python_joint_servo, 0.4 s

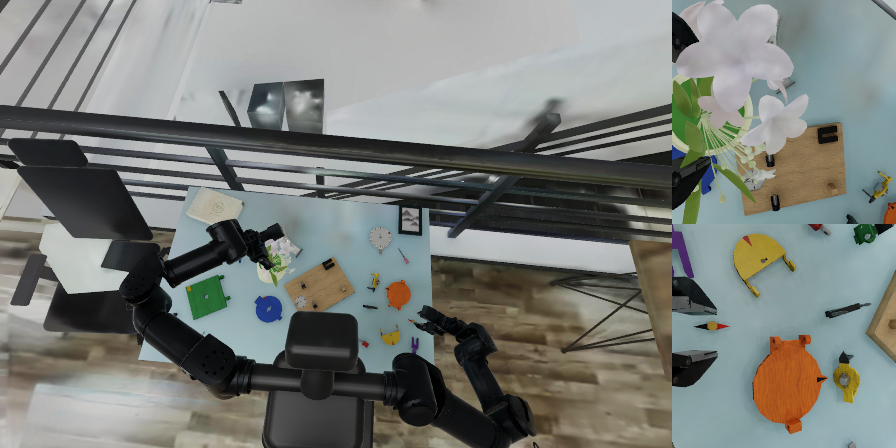R joints 45 -57 -6 -101 -3 2 46, 219 -384 60, 18 47 -86, 93 -35 0, 35. L joints -71 63 -83 -115 55 67 -29, 393 245 219, 3 -28 -96, -88 -47 11, 83. Camera 72 -22 1427, 37 1 -93, 8 -100 2
right.servo_j([0.779, -0.987, -0.102, -1.771, -0.051, 0.042, 0.806])
right.gripper.move(0.035)
left.servo_j([-1.235, 1.103, -1.449, -2.007, 0.957, 1.178, -0.510])
left.gripper.move(0.083)

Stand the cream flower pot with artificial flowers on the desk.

right.servo_j([0.791, -0.994, -0.101, -1.744, -0.044, 0.007, 0.811])
left.servo_j([-1.257, 1.153, -1.481, -1.704, 0.861, 1.085, -0.674])
left.gripper.move(0.043)
